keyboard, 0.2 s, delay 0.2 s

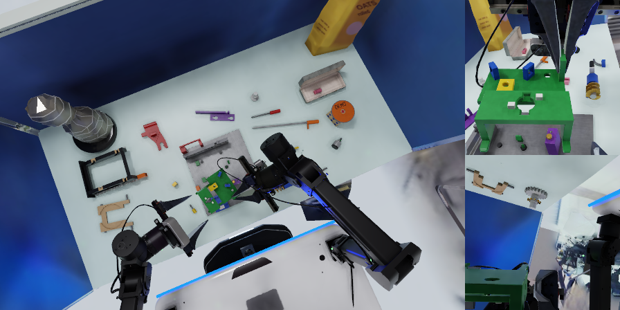R 9 760 3, -76 51 -40, 56 21 -80, 6. L -99 755 -35, 78 22 58, 55 20 -81, 79. Camera 968, 0 99 15, 100 0 0

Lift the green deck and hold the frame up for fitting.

R> x6 L> d6 f3 w5 x1
